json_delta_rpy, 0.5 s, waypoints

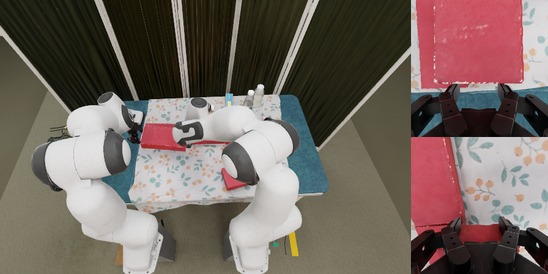R 466 41 113, 2 19 -98, -100 8 0, 60. L 486 302 133, 3 -19 -98, -100 7 -5, 59. Camera -142 -38 1136, 53 -1 -85, -1 -100 0

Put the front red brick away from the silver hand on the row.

{"right": {"position": {"x": 76.5, "y": -16.2, "z": 4.8}, "rotation": {"roll": 1.1, "pitch": 0.1, "yaw": 3.2}}, "left": {"position": {"x": 63.3, "y": -46.3, "z": -11.9}, "rotation": {"roll": -0.9, "pitch": 2.7, "yaw": 2.8}}}
